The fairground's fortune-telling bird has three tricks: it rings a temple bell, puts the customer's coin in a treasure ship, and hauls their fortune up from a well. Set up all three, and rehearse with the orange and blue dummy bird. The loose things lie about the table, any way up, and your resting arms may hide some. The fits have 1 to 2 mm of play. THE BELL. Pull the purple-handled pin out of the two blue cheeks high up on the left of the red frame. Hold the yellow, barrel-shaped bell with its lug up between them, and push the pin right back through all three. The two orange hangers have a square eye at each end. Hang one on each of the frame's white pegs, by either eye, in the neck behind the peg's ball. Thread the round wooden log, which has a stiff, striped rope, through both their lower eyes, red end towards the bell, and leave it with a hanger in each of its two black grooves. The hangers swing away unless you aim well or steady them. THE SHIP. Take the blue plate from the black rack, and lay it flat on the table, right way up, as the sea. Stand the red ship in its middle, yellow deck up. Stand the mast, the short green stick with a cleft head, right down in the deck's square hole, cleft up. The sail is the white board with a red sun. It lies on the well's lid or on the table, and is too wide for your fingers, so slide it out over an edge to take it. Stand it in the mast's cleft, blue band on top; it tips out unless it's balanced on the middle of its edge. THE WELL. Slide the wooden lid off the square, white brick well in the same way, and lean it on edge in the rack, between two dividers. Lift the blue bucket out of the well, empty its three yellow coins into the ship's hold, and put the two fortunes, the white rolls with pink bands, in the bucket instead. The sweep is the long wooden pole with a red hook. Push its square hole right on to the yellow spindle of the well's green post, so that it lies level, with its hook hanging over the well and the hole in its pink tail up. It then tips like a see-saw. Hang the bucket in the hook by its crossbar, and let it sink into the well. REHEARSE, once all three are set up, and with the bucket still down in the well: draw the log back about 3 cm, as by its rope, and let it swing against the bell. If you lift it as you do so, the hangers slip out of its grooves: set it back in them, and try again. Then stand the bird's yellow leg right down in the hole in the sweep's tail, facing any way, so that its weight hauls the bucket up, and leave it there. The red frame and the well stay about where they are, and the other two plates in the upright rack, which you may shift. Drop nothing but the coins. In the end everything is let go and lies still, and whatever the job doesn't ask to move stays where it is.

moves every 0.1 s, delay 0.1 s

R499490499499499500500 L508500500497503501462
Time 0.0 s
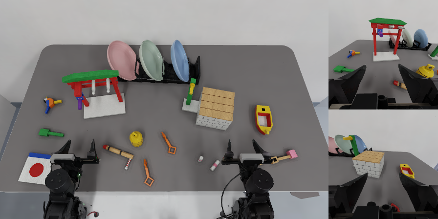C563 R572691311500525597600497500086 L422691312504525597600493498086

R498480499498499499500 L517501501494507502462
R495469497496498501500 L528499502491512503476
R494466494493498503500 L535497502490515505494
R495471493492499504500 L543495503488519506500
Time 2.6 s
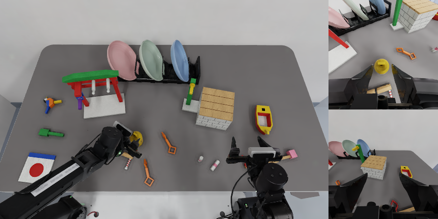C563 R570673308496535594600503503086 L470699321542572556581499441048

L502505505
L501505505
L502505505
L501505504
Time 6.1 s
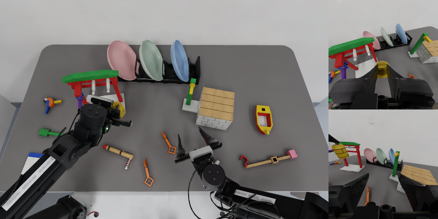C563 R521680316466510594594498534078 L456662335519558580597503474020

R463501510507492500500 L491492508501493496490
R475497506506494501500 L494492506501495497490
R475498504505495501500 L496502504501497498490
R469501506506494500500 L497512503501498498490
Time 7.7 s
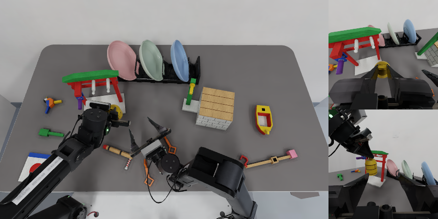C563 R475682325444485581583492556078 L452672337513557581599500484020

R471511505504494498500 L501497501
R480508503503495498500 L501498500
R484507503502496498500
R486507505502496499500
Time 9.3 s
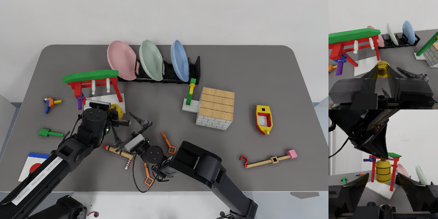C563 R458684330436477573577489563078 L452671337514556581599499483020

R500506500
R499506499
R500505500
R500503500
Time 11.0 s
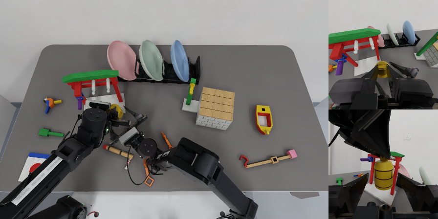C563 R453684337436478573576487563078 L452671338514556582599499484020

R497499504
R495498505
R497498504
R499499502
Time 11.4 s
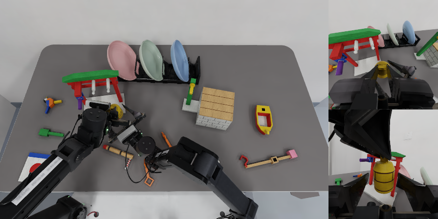C563 R452683338436478573576487563078 L452671338514556582599499484020

R499500501500500501460
R499500500500500501460
R500499500500500501460
R500498500500500501460
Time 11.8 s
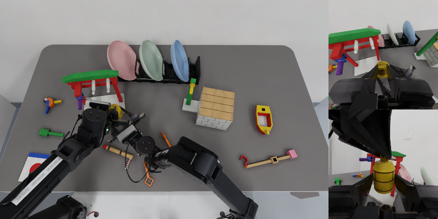C563 R451684339436479574576486563052 L452671337514556581599499484020

R500498500500500501460
R500498500500500501460
R500498500
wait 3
L500500500500500500522
L500500500500500500522
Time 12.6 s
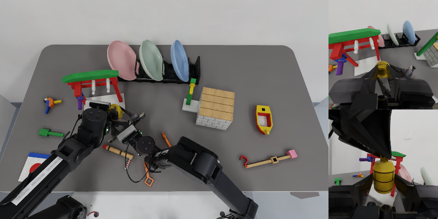C563 R451684339436479574576487563052 L452671338514556582599499484022

L500500500500500500517
hold
hold
hold
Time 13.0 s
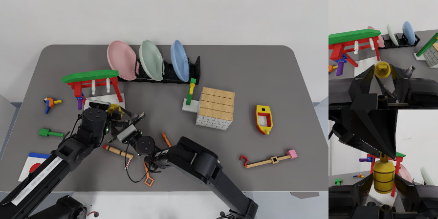C563 R451683339436478573576488563052 L452671338514556582599499484040

hold
L499499496
L498496492
L496491484
L495487478
L495488479
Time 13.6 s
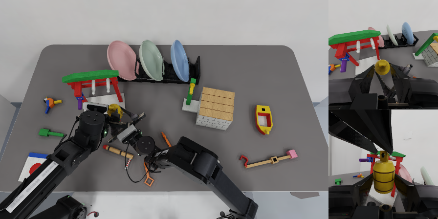C563 R451683339436478574577487563052 L451668334514555582599499483040

L496491481
L497497489
L498500496
L498502499
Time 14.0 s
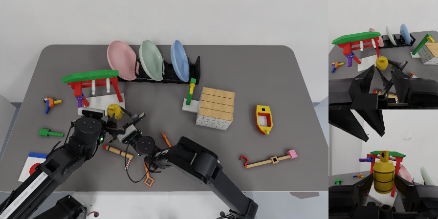C563 R451683339436478574577487563052 L451664328515555582599499483040

hold
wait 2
R500507505498501498490 L491502501498498497500
R501514510495501497490 L483503502497496493500
R500526518490501495490 L475506503495494488500
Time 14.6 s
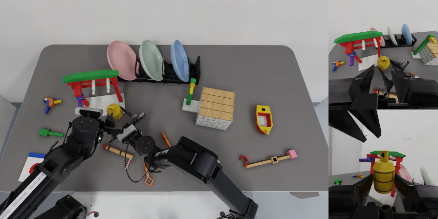C563 R451684339436479574577487563052 L448664328514556582599497486040

R499535524486500494490 L470508503494494485500
R490537526484497494490 L462508505495492480500
R481536526484494496490 L458508505496492477500
R469530517486490499490 L462507508498493477500
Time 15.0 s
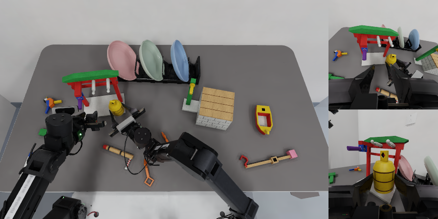C563 R449693349435494576576492564052 L432668330514558580597475500040

R462526509489488501490 L469506509500494479500
R454517497494485503490 L478505510501496484500
R450510489498484504490 L484504510502498488500
R453504483500484504490 L494502509503500493500
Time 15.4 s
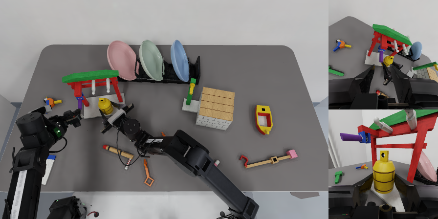C563 R435699352425499566566500575052 L418671332519555582588453511040

R459501483502485503490 L500502508502501497500
R470498489502489501490 L503499505
R478497493502491500490 L503499502
R488500497501495500490 L503498501
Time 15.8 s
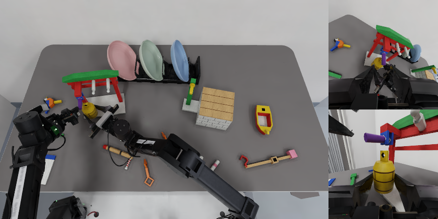C563 R421698347415494553553501585052 L417673335520553582586450511040

R495505498 L503498501
R498508499 L502498501
R498506499 L502498501
R499504499 L502499500
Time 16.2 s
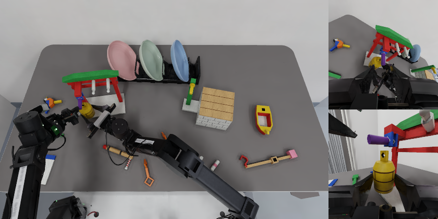C563 R419697346414493550550501586052 L417672335521553582586450511040

R499504499
R499503499
R500502499
hold
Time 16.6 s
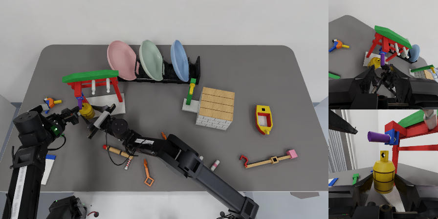C563 R418698346414494550550500587052 L417672335521552583586449510040

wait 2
R500499503 L501502504501500500494
R499498506 L502505509501500500494
R499497509 L503507513502500500500
R500499512 L502507513
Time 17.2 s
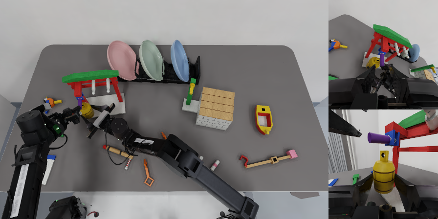C563 R418697347413493549549500587052 L418674337522551583586449508036

R500501511 L501506512
R500501508 L500504510
R500501505 L500504508
R500500505 L500504507
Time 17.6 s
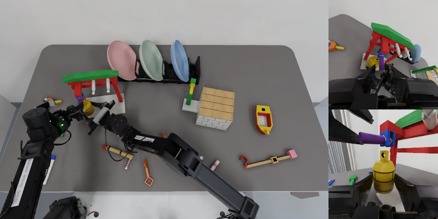C563 R417697350413493550550500587052 L419676341523550583586449507035

R500500506 L499504507
R501501504 L499504507
R501502503 L500504507
R501502502 L499502505
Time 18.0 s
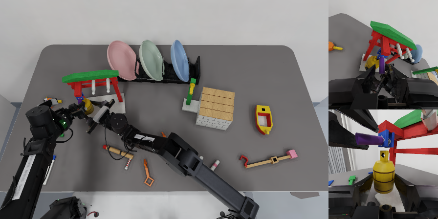C563 R417696351413493550550500587052 L420678343523551583586449508035

R501502502 L498500503
R501501502 L498500501501498500465
R501501502 L498499501501498500465
L498500501500499500480
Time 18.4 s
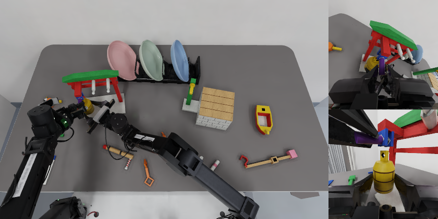C563 R417697351413494550550500587052 L420678344522550584586449508017

L499500501500499500486
L500499500500500500486
L499499500500499500486
hold
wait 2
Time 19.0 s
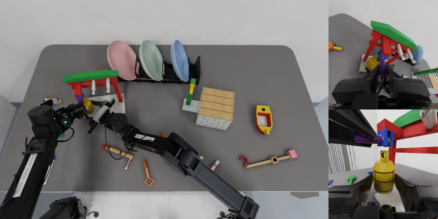C563 R418697351413494550550500587052 L420678344522550584586449508015

hold
L500499498499500500490
L500499496497500500490
L501499492496500499490
L502499489495500499490
L502499486497500499490
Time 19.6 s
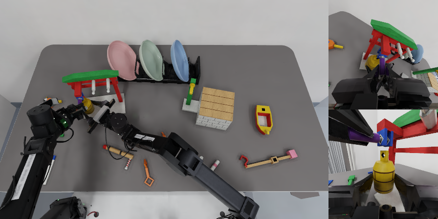C563 R418697351414494550550500587052 L420678342522553582585449510015

L502500486
L501500490
L501500492
L501501493
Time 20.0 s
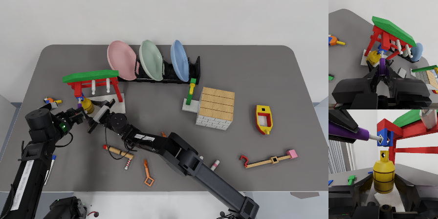C563 R418697351413494550550500587052 L421677338522555581585449512015

L501501492
L501501493
L502502492
L502502492
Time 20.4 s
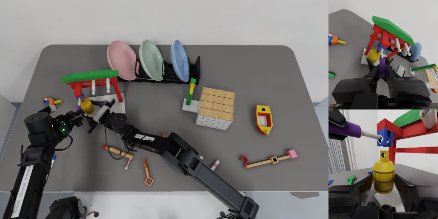C563 R418697351413494550550500587052 L421677335522554581585449511015

L501503494
L501503497
L501503498
L501503498
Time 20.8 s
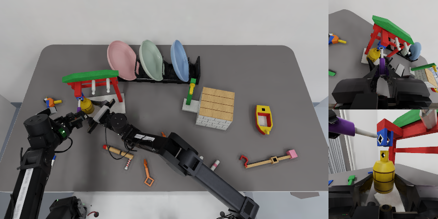C563 R418697351413494550550500587052 L421677334522554582585449511015

L501503498
L501503499
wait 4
R500498500
R500497500
R500495500
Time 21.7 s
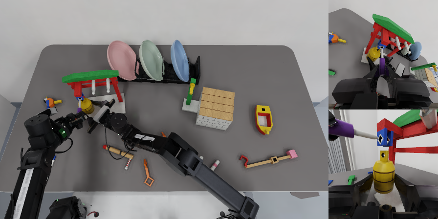C563 R418697351413494550550500587052 L422677333522554581585449511014

R501494500
R501493500
R501494500
R500495500
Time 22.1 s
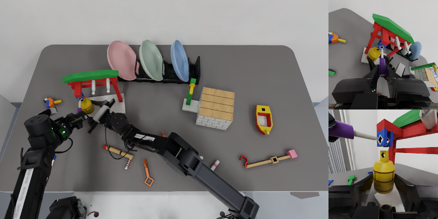C563 R418697351413494550550500587052 L422677333522554581585449511014

R500496500
R500496500
R500496500
R500497500
hold
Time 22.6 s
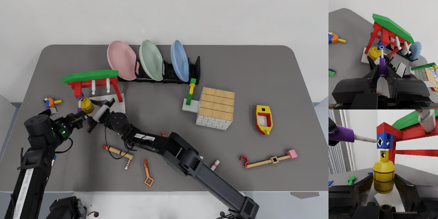C563 R418696351413494550550500587052 L422677333522554581585449511014

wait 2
R500499500
R500497500501500501490
R500497499
R500494500
R500492500
R500491500
R500491500
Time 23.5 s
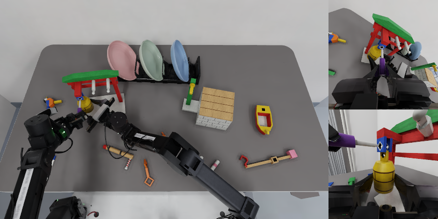C563 R418693351414493550550500587052 L422677333522554581585449511014

R500497499
R500497499
R500496499
R499495499
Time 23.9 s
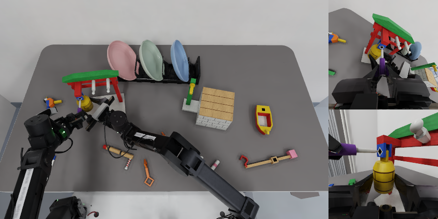C563 R418691351414493550550500587052 L422677333522554581585449511014

R499495499
R499498499
hold
hold
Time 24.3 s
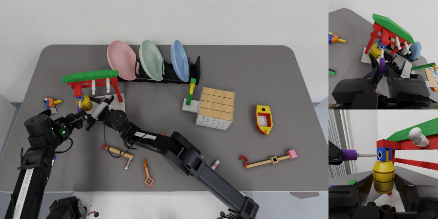C563 R418690351414492550550500587052 L422677333522554581585449511014

hold
L499500501498501500490
L499500502497502500490
L499500502496502500490
L499500503496503500490
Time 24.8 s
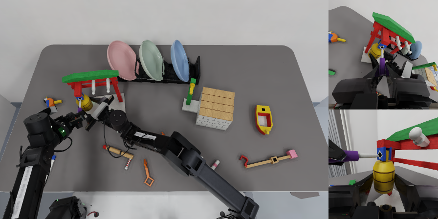C563 R418690351414493550550500587052 L421678334523556579585449512014

hold
hold
hold
hold
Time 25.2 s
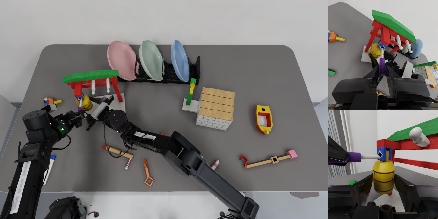C563 R418690351414493550550500587052 L421678335525558577585449511014

hold
L500499501
L500499503501499500490
L500499505
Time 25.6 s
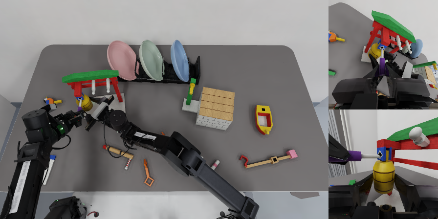C563 R418690351414493550550500587052 L421678335525558577585449511014

L498499507
L498500508
L500500500500500500490
R499499498 L500500500
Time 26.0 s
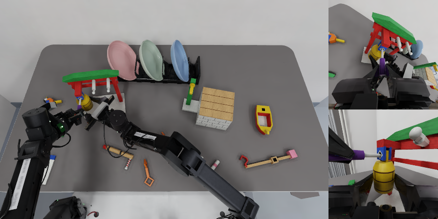C563 R418690352414493551551500586052 L421677336525558578585449511014

hold
hold
hold
hold
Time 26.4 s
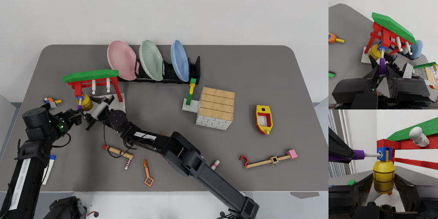C563 R418690352414493551551500586052 L421677336525558577585449511014

L501501499
L501501497
L501501496
L501502495
L501502495
L501502495
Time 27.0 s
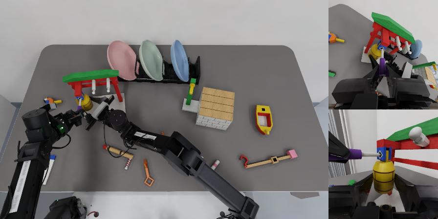C563 R418690352414493550550500586052 L421677335525558578585449511014

L501501496
L500502498
L500502499
L500502499
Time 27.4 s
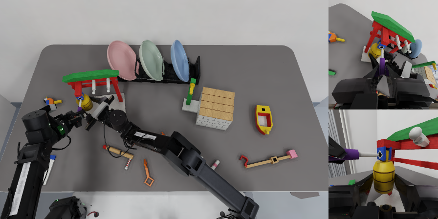C563 R418690352414493550550500586052 L421677334525558578585449511015

hold
hold
hold
hold
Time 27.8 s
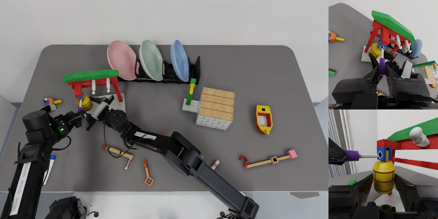C563 R418690351414493550550500587052 L421678334525558577585449511015

hold
hold
L500500501500499500490
hold
L499500502500498500490
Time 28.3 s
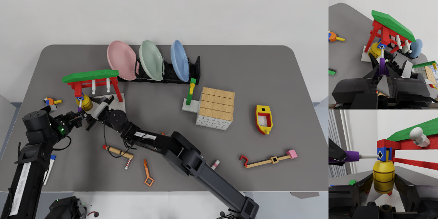C563 R418690351414493550550500587052 L421678334525558577585449511015

L499499502
L500499502
hold
hold
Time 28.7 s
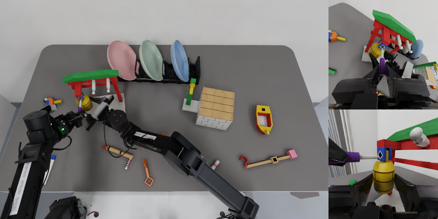C563 R418690351414493550550500587052 L421678334524559577585449513015

hold
hold
L500499501
L500499502
L500499503
